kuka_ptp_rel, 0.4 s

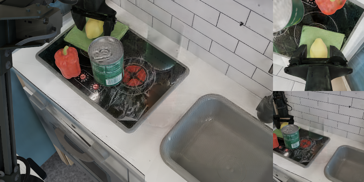R joints 28 32 -7 1 68 5, 351 177 35, -2 -1 -100, -36 93 0, 51. Camera 23 -205 578, 41 33 -85, 63 -78 0

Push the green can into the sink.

PTP_REL {A1 0.10, A2 -1.50, A3 -0.29, A4 -0.04, A5 1.51, A6 0.09}
GRIP(51.1)
